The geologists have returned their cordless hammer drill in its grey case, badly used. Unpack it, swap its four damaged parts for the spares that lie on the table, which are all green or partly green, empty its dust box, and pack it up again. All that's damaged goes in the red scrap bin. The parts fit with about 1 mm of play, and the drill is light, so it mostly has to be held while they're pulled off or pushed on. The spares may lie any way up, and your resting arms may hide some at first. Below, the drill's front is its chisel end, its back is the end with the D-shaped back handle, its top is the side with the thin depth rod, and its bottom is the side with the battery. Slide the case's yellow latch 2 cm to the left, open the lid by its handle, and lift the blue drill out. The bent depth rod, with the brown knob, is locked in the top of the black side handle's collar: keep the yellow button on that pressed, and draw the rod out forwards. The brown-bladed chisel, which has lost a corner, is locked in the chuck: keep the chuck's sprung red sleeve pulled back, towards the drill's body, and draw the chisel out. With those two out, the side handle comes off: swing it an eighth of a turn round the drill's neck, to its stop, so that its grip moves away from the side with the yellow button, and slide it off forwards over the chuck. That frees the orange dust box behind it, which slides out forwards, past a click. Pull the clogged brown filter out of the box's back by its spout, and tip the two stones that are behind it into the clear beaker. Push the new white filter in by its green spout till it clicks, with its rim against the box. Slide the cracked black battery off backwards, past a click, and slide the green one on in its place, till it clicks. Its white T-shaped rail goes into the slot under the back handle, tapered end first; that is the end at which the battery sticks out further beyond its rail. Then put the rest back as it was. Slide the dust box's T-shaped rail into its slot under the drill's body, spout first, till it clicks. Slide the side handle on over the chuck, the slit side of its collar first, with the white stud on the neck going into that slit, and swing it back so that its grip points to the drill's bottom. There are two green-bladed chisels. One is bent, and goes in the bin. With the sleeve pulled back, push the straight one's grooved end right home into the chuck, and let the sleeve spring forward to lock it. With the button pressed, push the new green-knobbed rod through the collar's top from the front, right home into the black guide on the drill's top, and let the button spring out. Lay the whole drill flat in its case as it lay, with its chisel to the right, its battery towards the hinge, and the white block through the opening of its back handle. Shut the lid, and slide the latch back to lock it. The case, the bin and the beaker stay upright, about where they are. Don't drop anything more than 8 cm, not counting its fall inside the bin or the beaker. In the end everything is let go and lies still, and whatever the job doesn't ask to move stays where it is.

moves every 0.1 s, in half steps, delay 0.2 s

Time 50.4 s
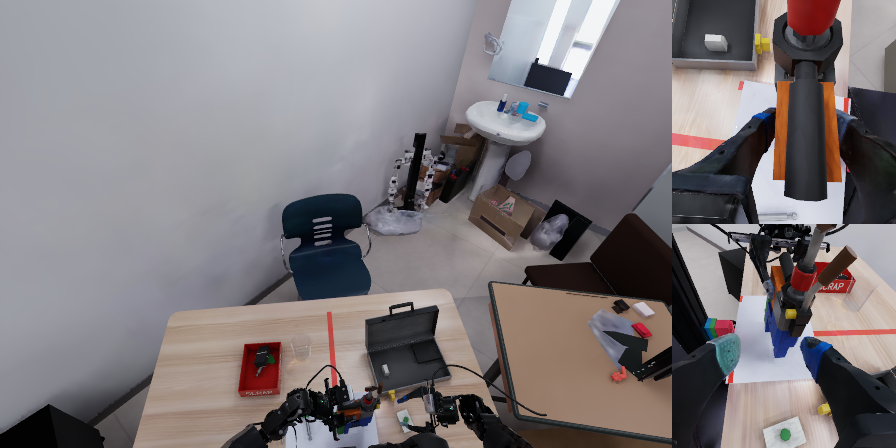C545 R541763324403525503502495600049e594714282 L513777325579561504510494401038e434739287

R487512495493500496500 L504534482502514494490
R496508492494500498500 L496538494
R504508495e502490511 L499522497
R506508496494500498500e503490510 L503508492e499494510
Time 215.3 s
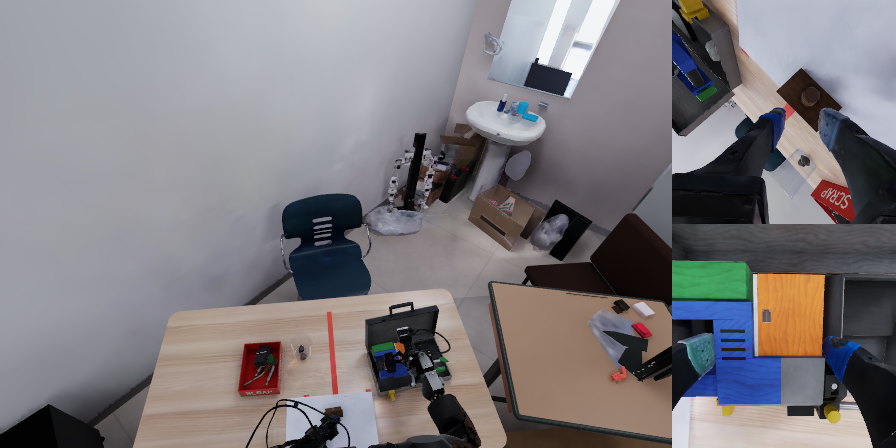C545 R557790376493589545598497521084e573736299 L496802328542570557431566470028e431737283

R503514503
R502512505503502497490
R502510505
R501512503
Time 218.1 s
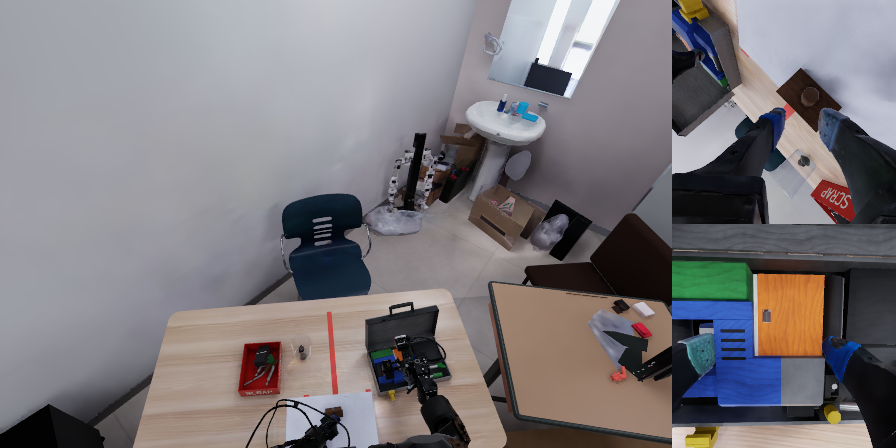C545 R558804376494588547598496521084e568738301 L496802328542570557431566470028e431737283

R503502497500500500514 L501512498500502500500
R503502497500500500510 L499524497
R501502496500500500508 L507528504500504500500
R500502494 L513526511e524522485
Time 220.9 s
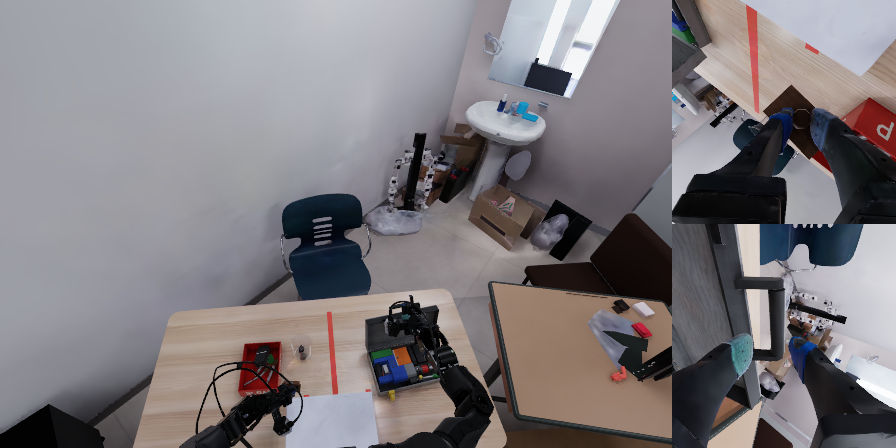C545 R556758404484559579487419557030e580719311 L457790348541581543418553478015e418720285

L401502572492502518490
Re503490503 L425518565490498516490
Re503488503 L456540542492498510490
R504500501 L473558518496498507490
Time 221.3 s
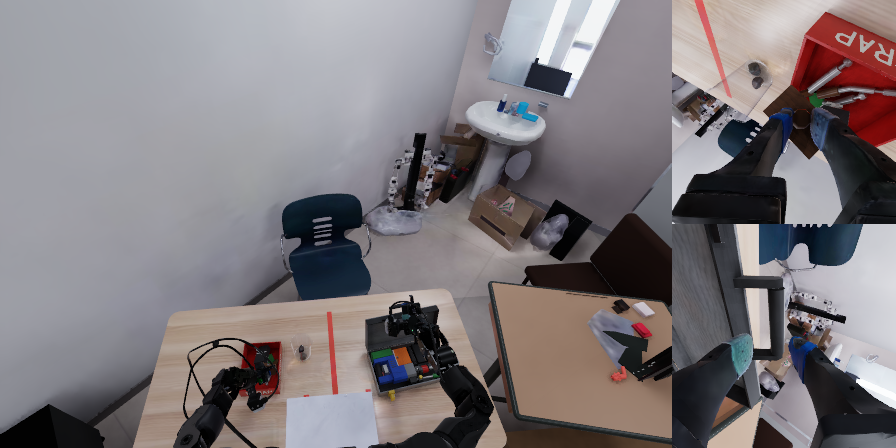C545 R556759404483559579487419557030e580719311 L438790362532587537412542478015e421720293

R504498501 L486556504
L492546497
L492524497
L493510496
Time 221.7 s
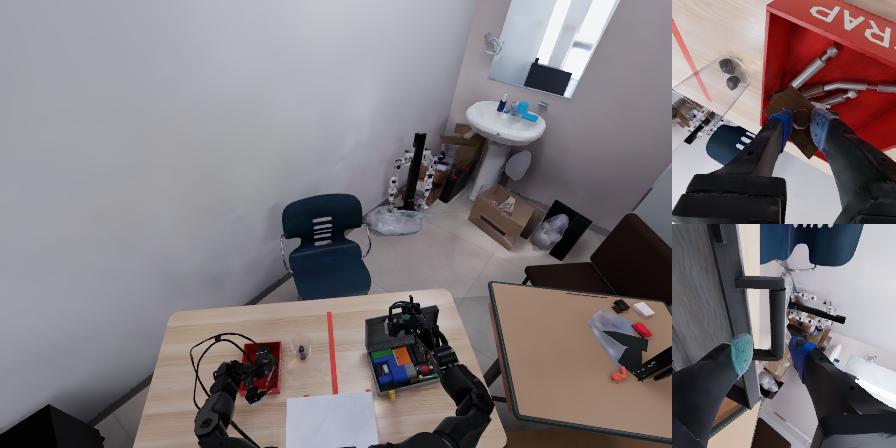C545 R557759404484559579486419557030e581718312 L436799365530588536411540477015e427724301

L494502498
hold
hold
hold
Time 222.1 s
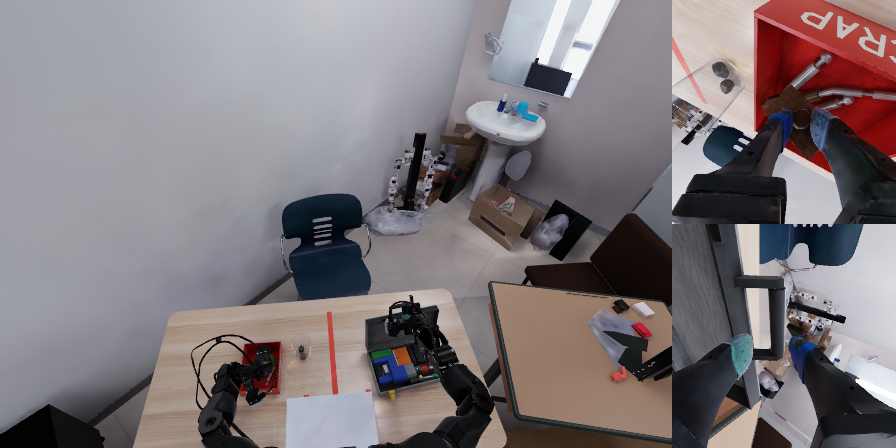C545 R557759404484559579487419557030e581718312 L435800365530589536411539476015e428725301

hold
hold
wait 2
R500504513 L500500500500500500520
R500508525503498499500 L500500500500500500520
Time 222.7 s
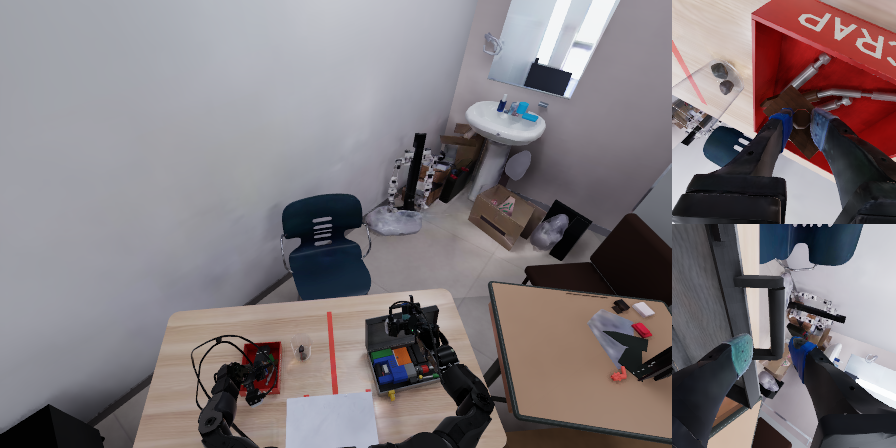C545 R557759404484559579487419557030e580718312 L435800365530589536411539477015e428725301

R493516532 L500498500500500500515
R490524528
R493522525
R495518521 L496498499
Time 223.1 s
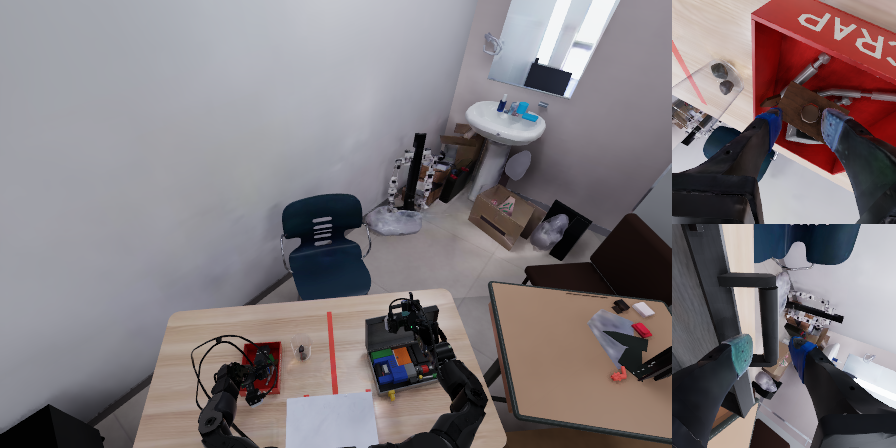C545 R556761409484558580487418556030e577718316 L435800365529589536411539477033e428725301

R496510511500500500495 L495480496
R497506503500500500495 L494462494
R498502499500498500494 L498458493
R496504499498498499494 L501460496
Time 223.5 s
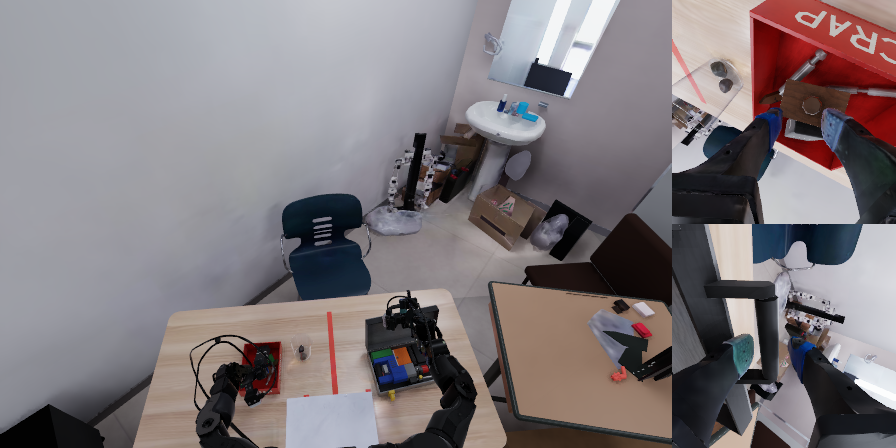C545 R556763412484557580487418556026e573719319 L434797364528589535410538476033e426724300

R496504499498498499494 L504476499
R496502499500500500494 L504490501
R496502501500498500494 L504496501
R496502499500500500494 L504496501
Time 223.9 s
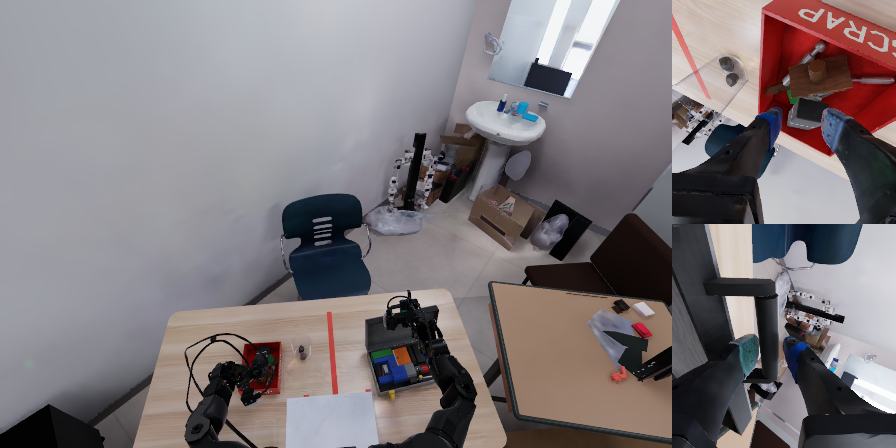C545 R557763412485557580487418556018e573719319 L433793363529589535410538477033e423721297

R496502499499500502494 L502498501
R500500500500500500495
R500500500500500500495
R498500499500500500507
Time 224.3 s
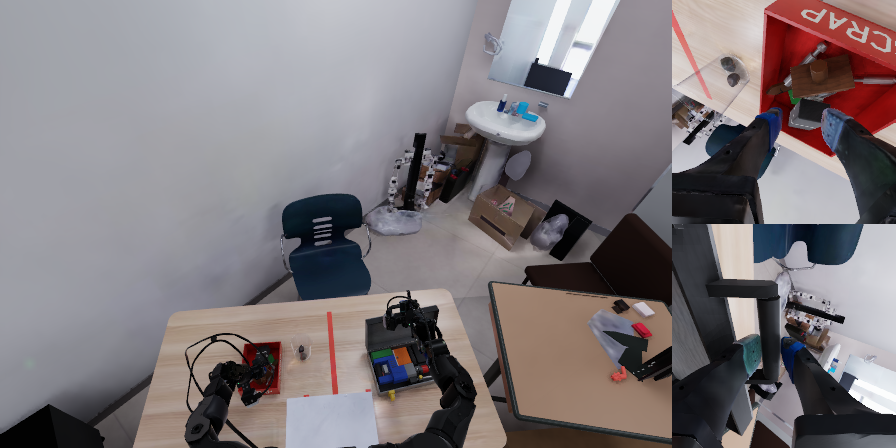C545 R556763412485558580486418556015e573719319 L434793363529589535411538477033e423721297

hold
R501494484
R505488466
R506484445
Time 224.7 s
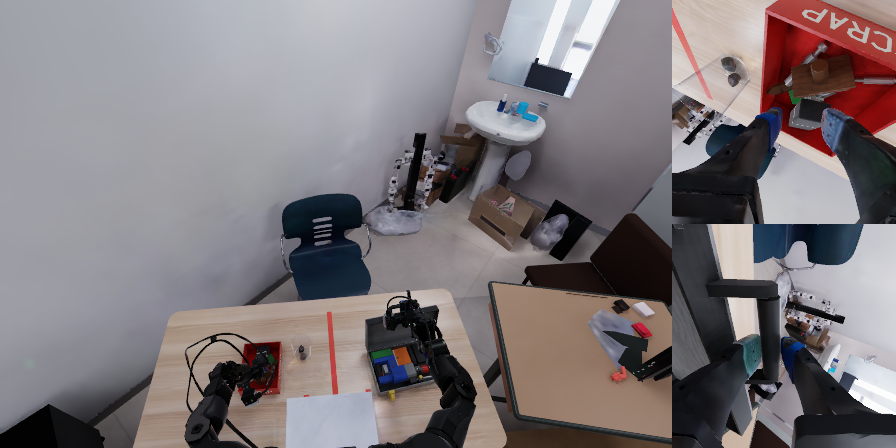C545 R557763411486558581486418556015e575719317 L434793363529589535411538477033e423721297

R508482433
R509488423
R511492419
R511500417
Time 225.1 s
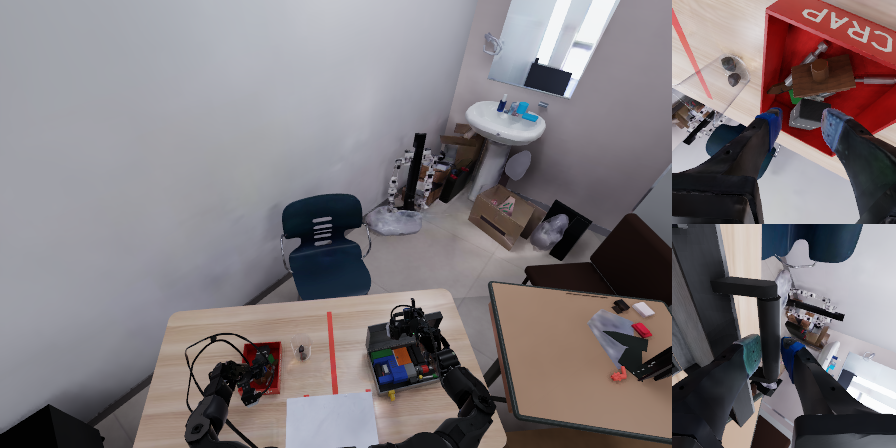C545 R559760399485558580486418556015e584717307 L434793363529589535411538477033e423721297

R511506417
R511514419
R512520422
R511530425501498503514
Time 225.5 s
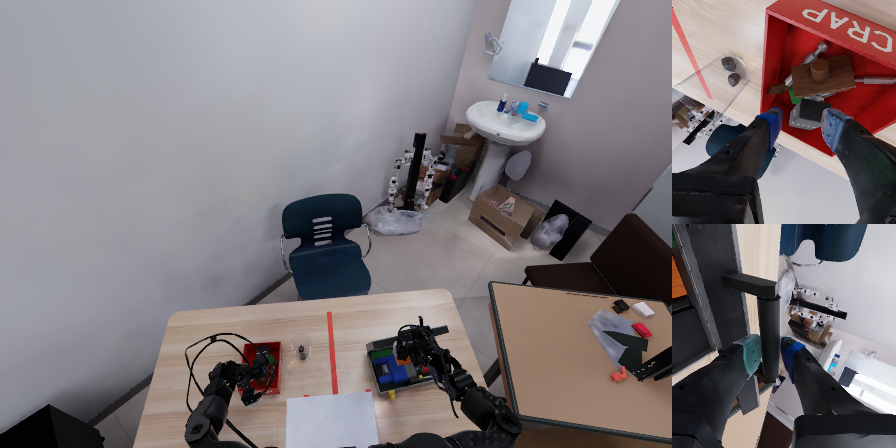C545 R563762383485558580486419556015e592712296 L434793363529589535411538477033e423721297

R510536427
R511544430500500500496
R516558429498500499494
R515564437498500499494
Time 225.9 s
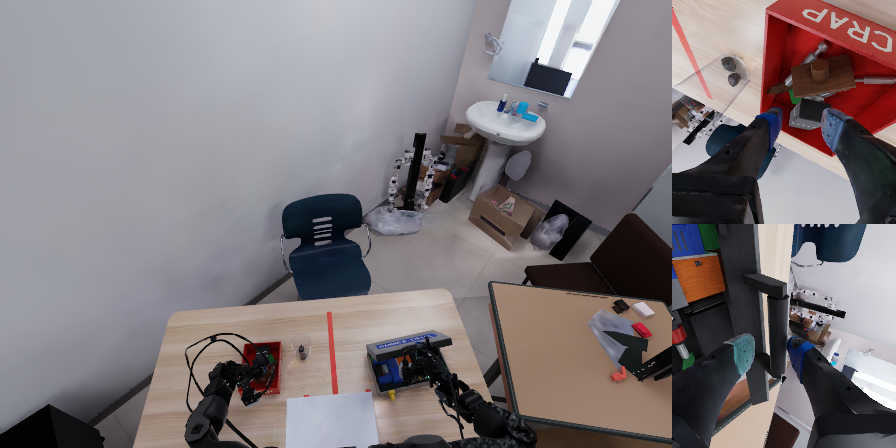C545 R565768369484556581487417554024e595708290 L434793363529589535411538477033e423721297

R518568443
R517574451
R513578456
R511572468e484548486
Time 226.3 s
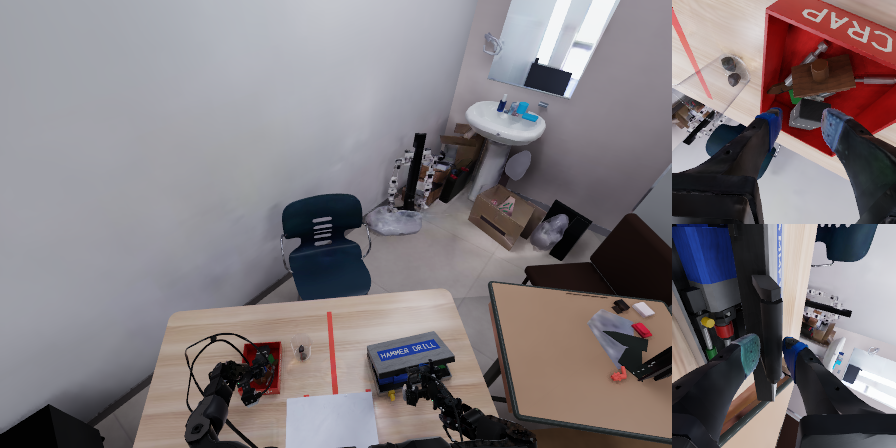C545 R567778359484556581487417554018e595709288 L434793363529589535411538477033e423721297

R511566474e482548485
R510550484
R509538492
R508530496
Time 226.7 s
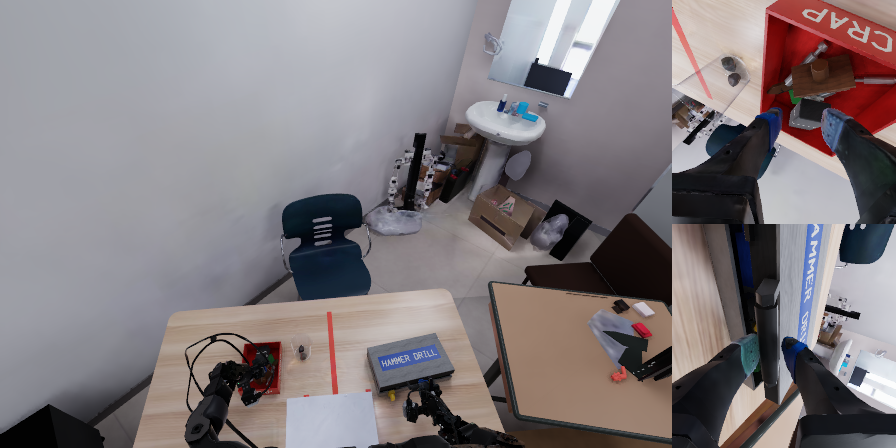C545 R568793352484557580487418556018e592718286 L434793363529589535411538477033e423721297

R506526496
R505514498
R504506499
hold
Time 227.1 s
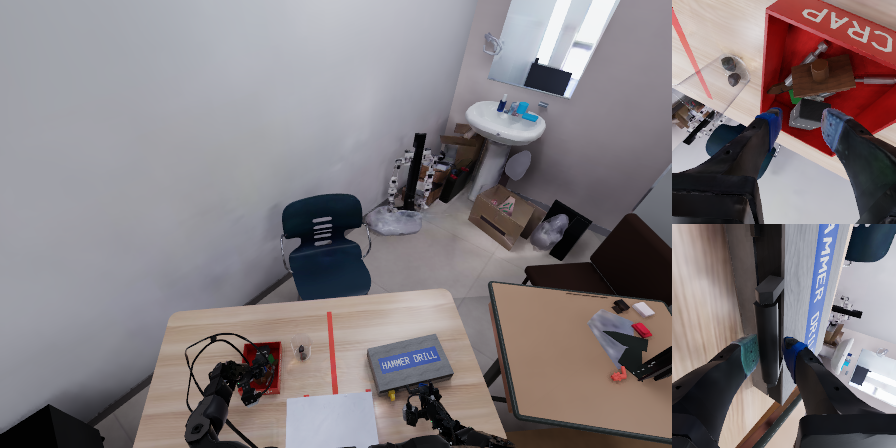C545 R568798352484557581487418555018e590722286 L434793363529589535411538477033e423721297

hold
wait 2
R504488482503498499505 L506494494499490491500
R508476465500498500505 L510490489498478480500
R514474454499506510500 L518484479496464469500
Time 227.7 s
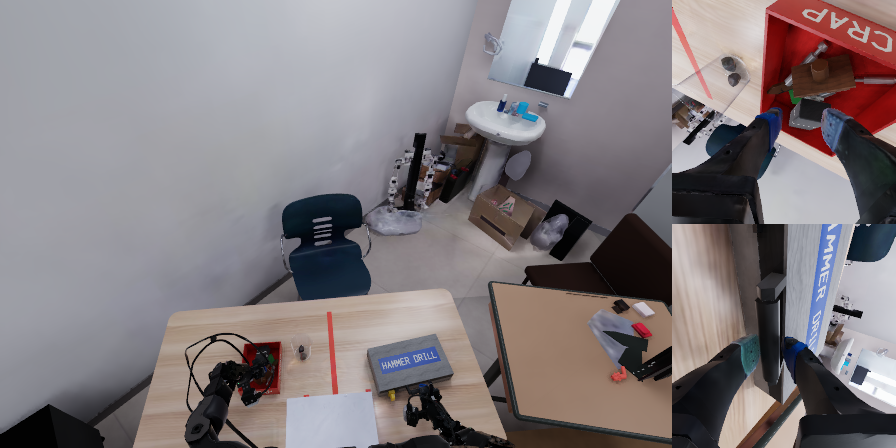C545 R569797351484556582487417554019e591721285 L434792363530588536412541474033e422721295

R517472457499514521500 L522484467494456462500
R515486469497524539514 L526480467495452458500
R517494487497532552514 L527480465496450456500
R515498494498538554508e494518468 L530480462494448456500
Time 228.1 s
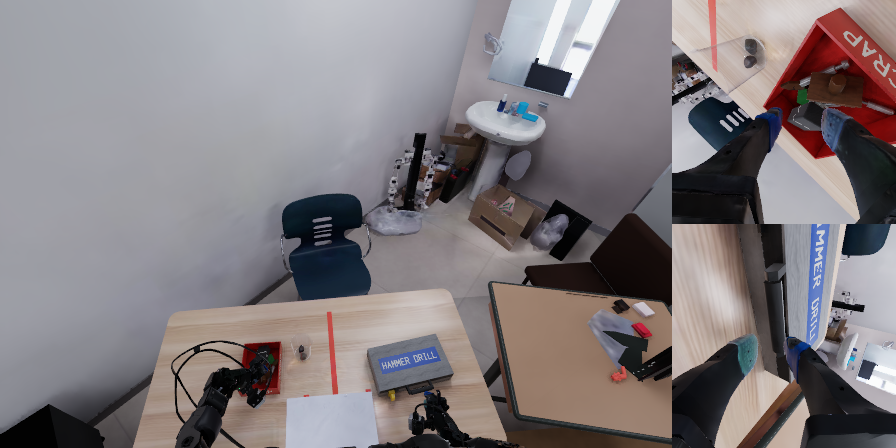C545 R572793343482555582505417556028e593717282 L438787359540580545438560449033e419720288

R510504491498540556500e490522461 L528480461494448456500
R494506485494542559500 L528478461494450456500
R486506485495542558500 L528480461494450456500
R469504485495542558500 L528478461496448456500
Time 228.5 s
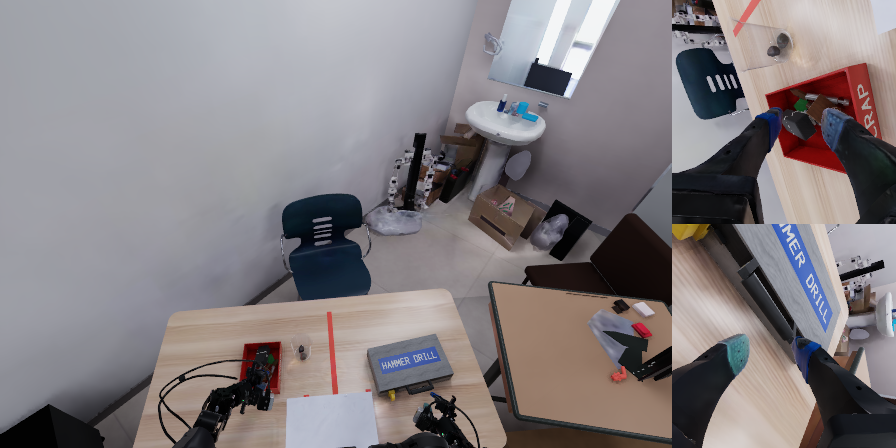C545 R574793342485549586552430549035e591720277 L443782353544567559485571431033e416717277

R453504482493542559500 L531478460494448456500
R435506480493544559500e470534452 L531478460495450454500
R423506478493544557500e457542445 L530478462495450454500
R414510473489544556500 L528480461494448456500
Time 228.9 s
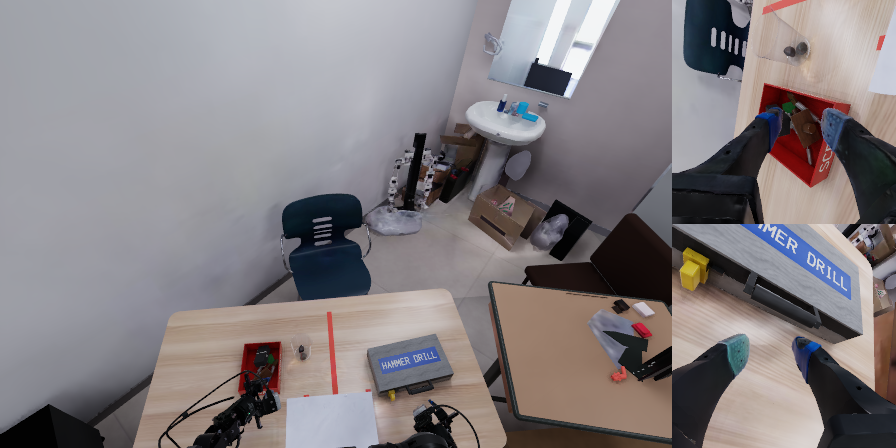C545 R567794338493548588586458529035e587725271 L448777347539555574535566433033e414713270

R415510475488542553500 L530478462494448456500
R436516501493530538500 L530476462493448453500
R459522522496520524500 L530476462493448451500
R486524535499510510500e462532506 L530478462495446452500
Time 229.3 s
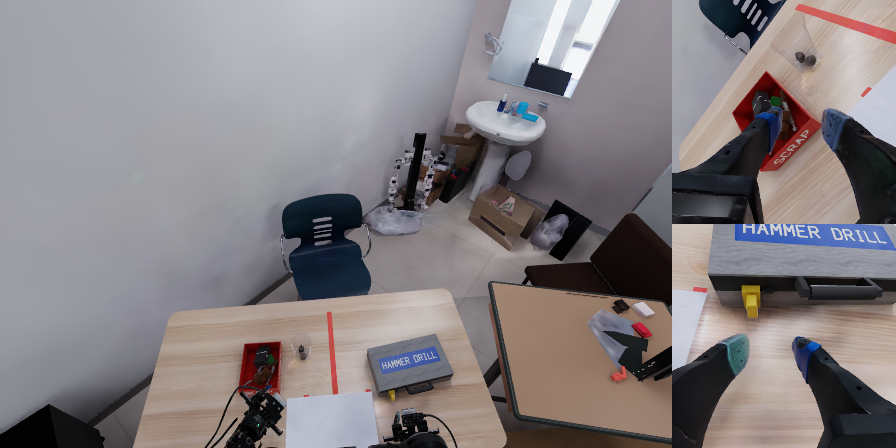C545 R551798334499552585600493505035e578733263 L452772340524547585576545453033e414712266

R498524535e470526509 L532476462495446452500
R506516521 L531476466495450454500e533544441
R505506510 L527476469496454456500e559556408
L515486474495462466500
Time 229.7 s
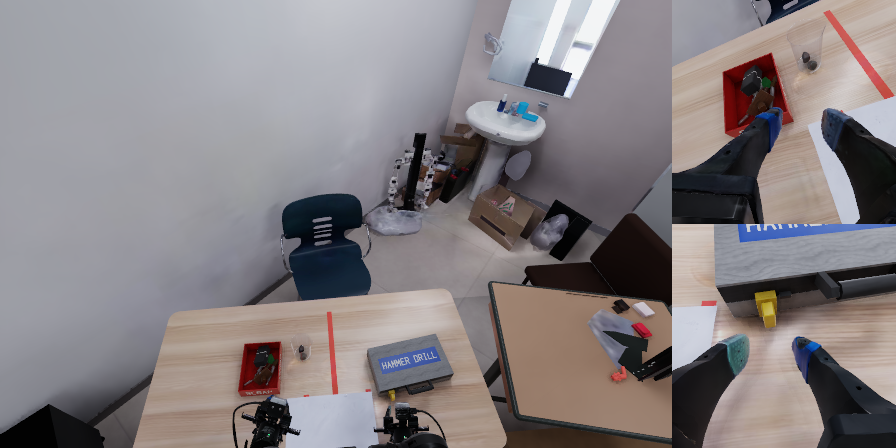C545 R549801339501553585600497500035e573738264 L456767335508545589596520481033e417715261

L507492479495472477500
L504496489497488490500
L502500494498494495500
L499502496
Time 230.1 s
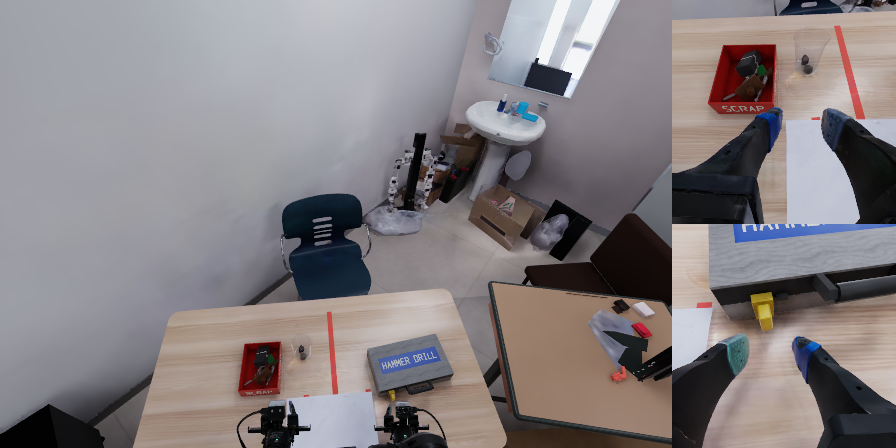C545 R550802340501553585600497500035e572738264 L460764331498546589600500502033e425722249

hold
hold
hold
hold
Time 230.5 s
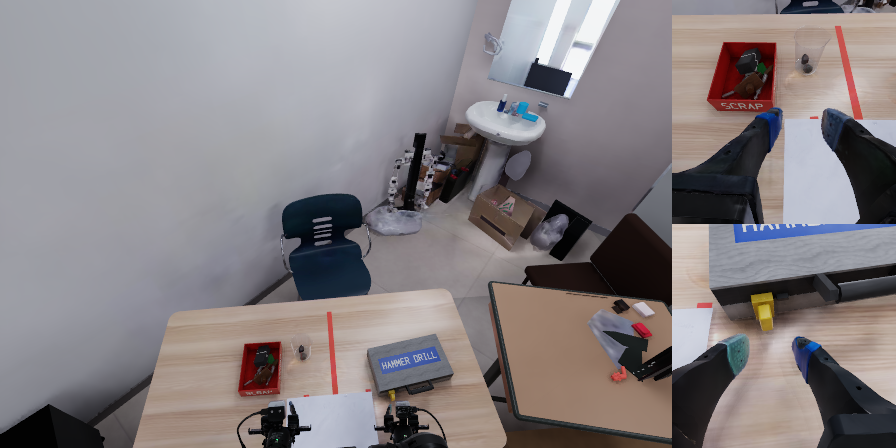C545 R550802340501553585600497500035e572738264 L460764330498547588600499503033e426723248

hold
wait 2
R500508513500502500500
R500516525502504501500
R501520534
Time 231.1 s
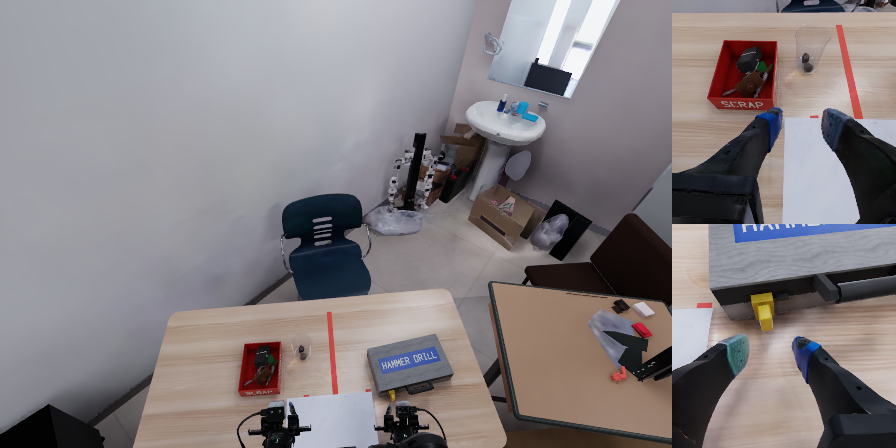C545 R550802340502553585600497500035e572739265 L460764330497547588600499504033e426723248

R503524535
R514514528
R521506518
R527502507
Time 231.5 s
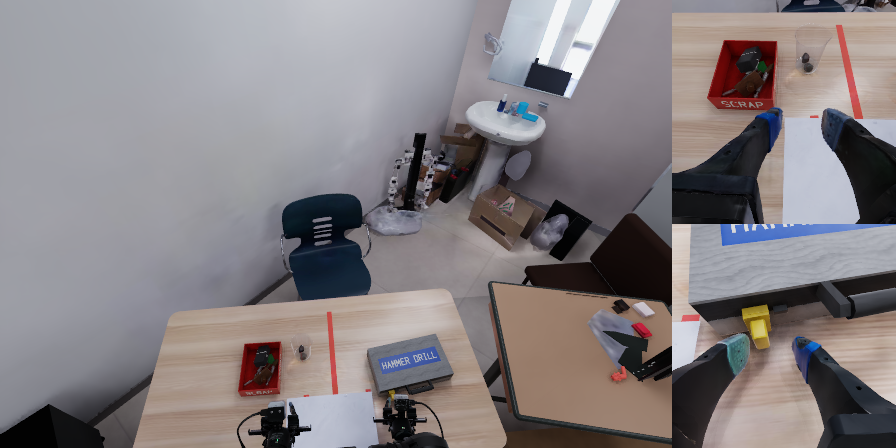C545 R550806347502552585600498498035e569742269 L460764330497547588600499504033e426723248

R535498510
R537496509
R533496509
R510494497
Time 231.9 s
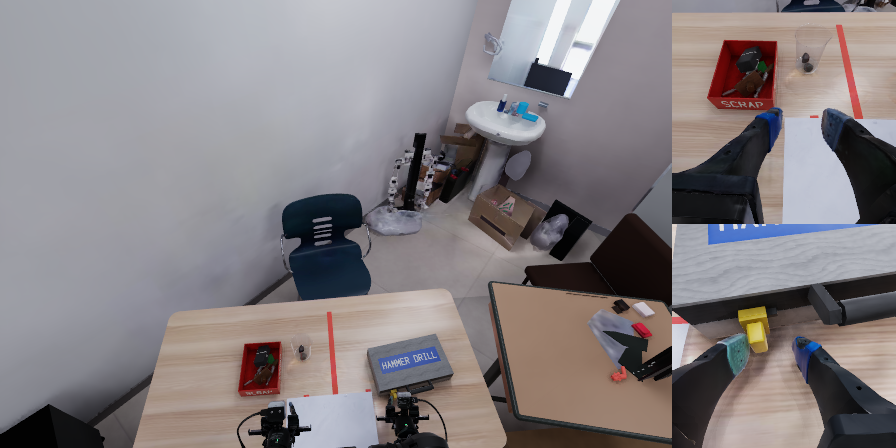C545 R553807348501553585600499500035e569742270 L460764330497547588600499504033e426723248

R492490487
R489480471
R491472457
R497474461
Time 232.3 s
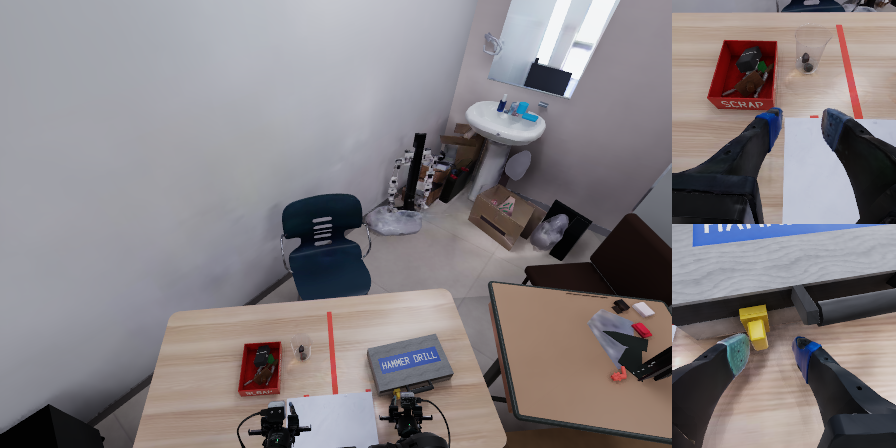C545 R554806346503553585600498498035e571740269 L460764330497547588600499504033e426723248

R501478471
R502486488e500492481
R502492494e496498488
hold
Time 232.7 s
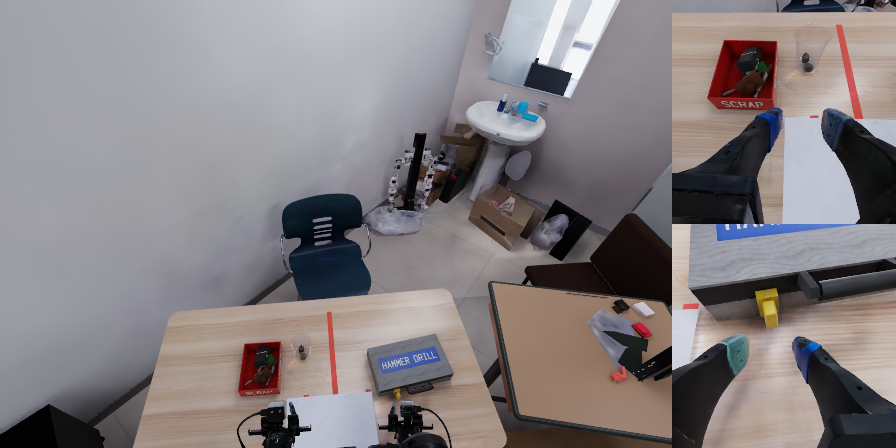C545 R554802340503553585600497499035e573738264 L460764330497547588600499504033e426723248

R497498497
hold
hold
hold
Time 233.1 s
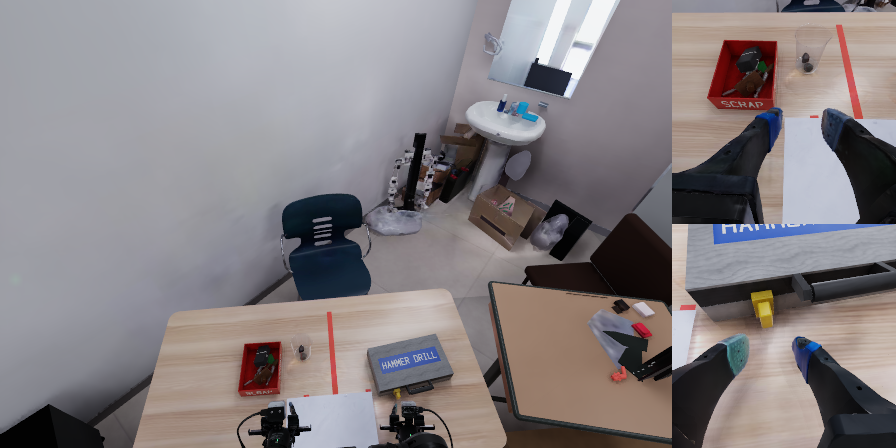C545 R554802340503552585600497498035e572738263 L460764330497547588600499504033e426723248

hold
hold
R494482498
R489464496
R483430494504496501500
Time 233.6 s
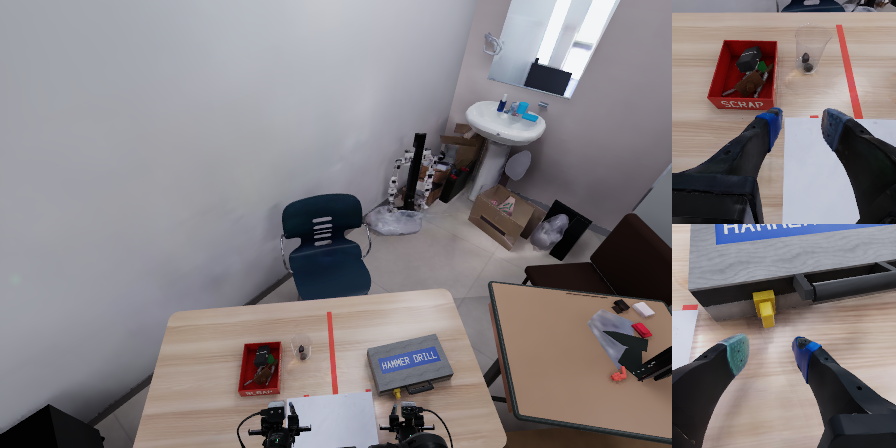C545 R554801339503553585600498498035e573737262 L460764330497547588600499504033e426723248

R479408493506494502500
R472390490506492500500
R466380488506492502500e517458462
R468388489508494503500e505466460
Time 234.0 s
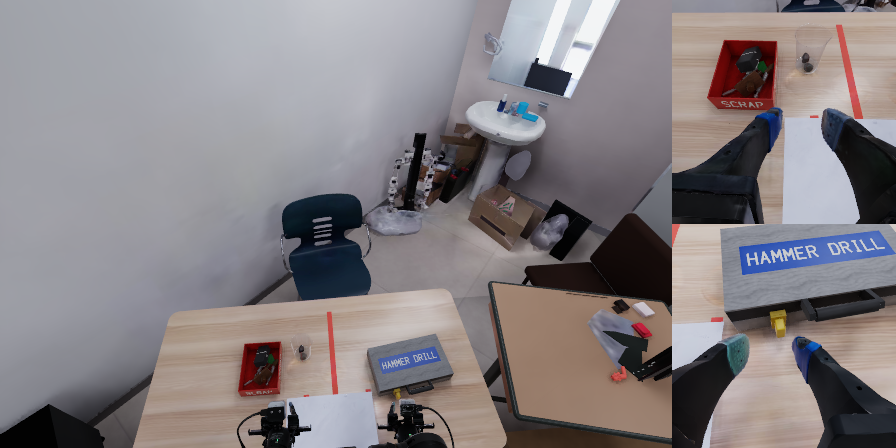C545 R550785337500552586600498501035e578730258 L460764330497547588600499504033e426723248

R476404490505498504500
R481432494
R488448498504498501500e493490478
R494476498e485498476
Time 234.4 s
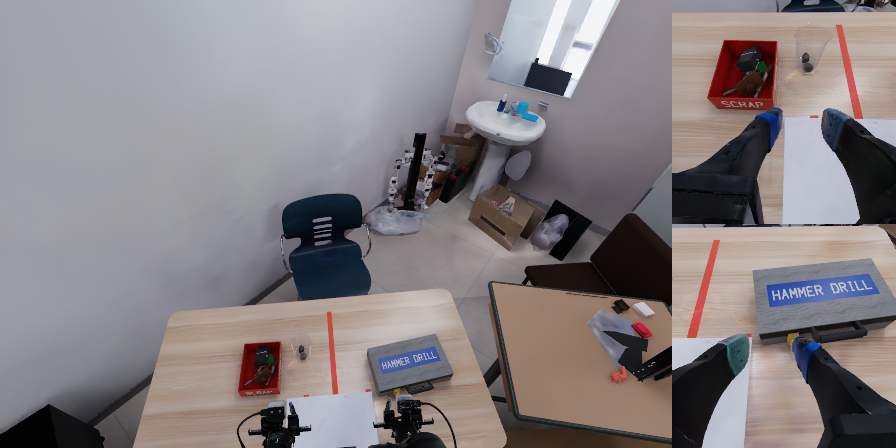C545 R544767336496549587600499505035e580725253 L460764330497547588600499504033e426723248

R499494497
hold
hold
hold
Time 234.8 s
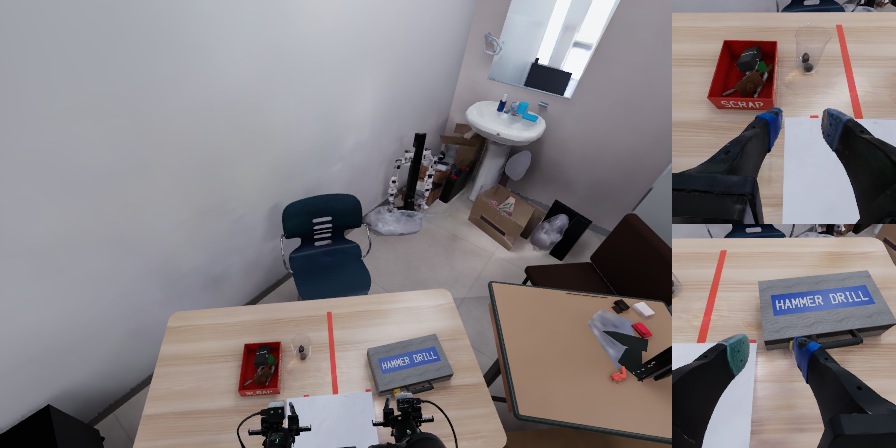C545 R544764335496549587600499505035e580724251 L460764330497547588600499504033e426723248

hold
hold
hold
hold
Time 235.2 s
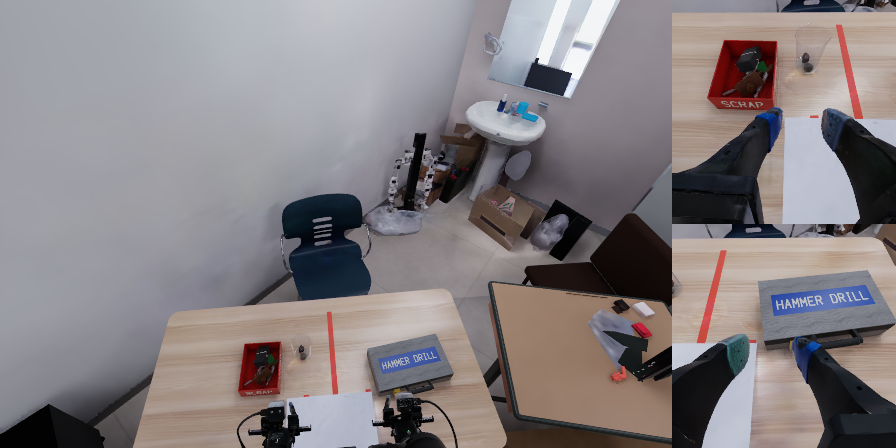C545 R544764335496548587600499505035e580724251 L460764330497547588600499504033e426723248

hold
hold
hold
hold
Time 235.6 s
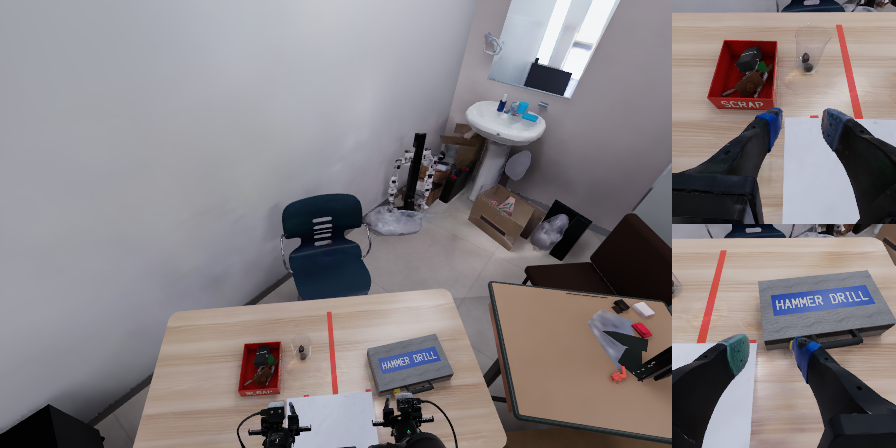C545 R544764335496548587600499505035e580724251 L460764330497547588600499504033e426723248

hold
hold
hold
hold
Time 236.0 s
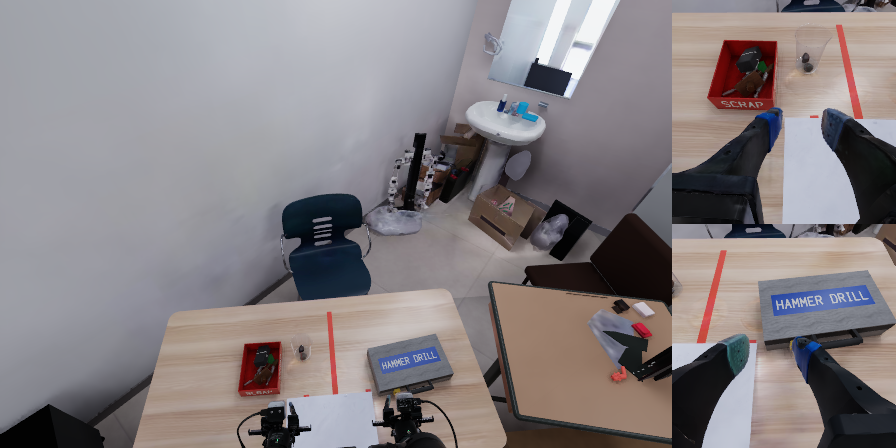C545 R544764335496548587600499505035e580724251 L460764330497547588600499504033e426723248

done
